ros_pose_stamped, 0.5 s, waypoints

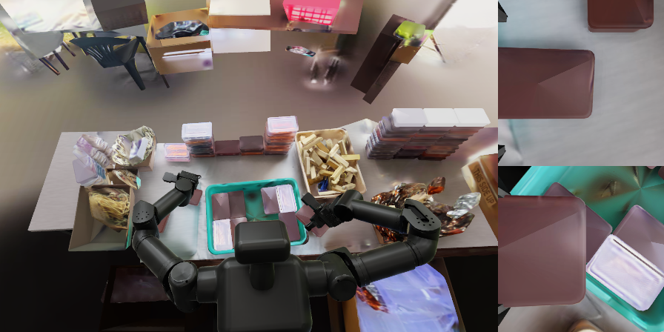R 275 -285 204, 15 13 -98, 66 -75 0, 90. L 499 354 98, 6 19 -98, 96 -28 0, 106. Camera -41 34 1436, 46 -2 -89, -5 -100 -1
right_pose: {position: {x: 0.2751, y: -0.2849, z: 0.2041}, orientation: {x: -0.931, y: -0.352, z: -0.093, w: 0.036}}
right_gripper: {position: 0.0901}
left_pose: {position: {x: 0.4991, y: 0.3544, z: 0.0981}, orientation: {x: -0.795, y: -0.598, z: -0.080, w: 0.058}}
left_gripper: {position: 0.1060}

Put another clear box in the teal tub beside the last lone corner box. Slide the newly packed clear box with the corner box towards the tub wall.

right_pose: {position: {x: 0.3255, y: -0.1992, z: 0.1576}, orientation: {x: -0.960, y: -0.237, z: -0.148, w: 0.019}}
right_gripper: {position: 0.0745}
left_pose: {position: {x: 0.4988, y: 0.3545, z: 0.0979}, orientation: {x: -0.795, y: -0.599, z: -0.079, w: 0.059}}
left_gripper: {position: 0.1066}
